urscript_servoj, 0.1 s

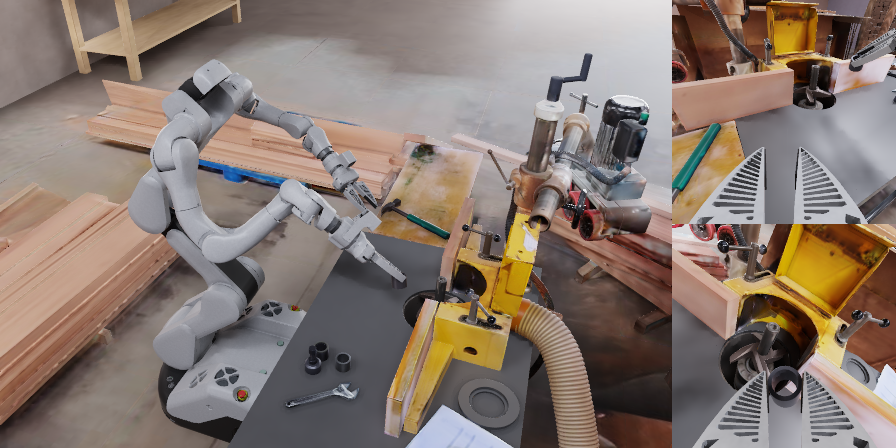R joints -32 -14 -24 -121 -41 -79 47, 658 -126 183, 75 15 -64, 47 -81 36, 45. L joints 103 47 -28 -136 -46 27 -9, 449 256 141, 78 -38 -50, -43 -90 0, 41. Camera 955 -1459 1288, -29 77 -56, 94 35 0
servoj([-0.5518, -0.2512, -0.4195, -2.1081, -0.7109, -1.3796, 0.8210]) # right
rq_move(160) # right
servoj([1.7904, 0.8253, -0.4864, -2.3767, -0.7978, 0.4692, -0.1547]) # left
rq_move(169) # left

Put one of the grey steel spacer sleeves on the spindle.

servoj([-0.5456, 0.0481, -0.3167, -1.9949, -0.8298, -1.3858, 0.7939]) # right
rq_move(255) # right
rq_move(165) # left
